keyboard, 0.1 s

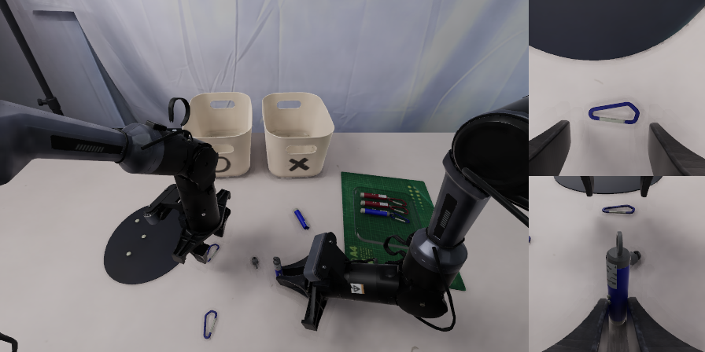R 41 470 230, -82 49 31, 36 1 93, 12. L -111 452 289, 0 100 -2, 38 2 92, 58. Camera 493, 0 68 74, 100 0 0

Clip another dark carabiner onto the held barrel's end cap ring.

R> x12 L> f6 s1
